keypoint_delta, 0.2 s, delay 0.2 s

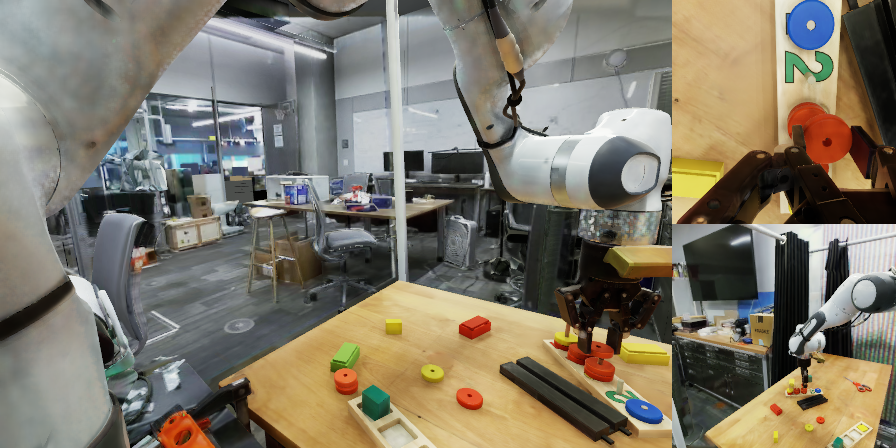R 398 298 471, -1 100 -1, -100 -1 6, 36. Camera 366, -1 20 98, 100 3 0

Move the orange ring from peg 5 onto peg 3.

R508507501466499506537500501
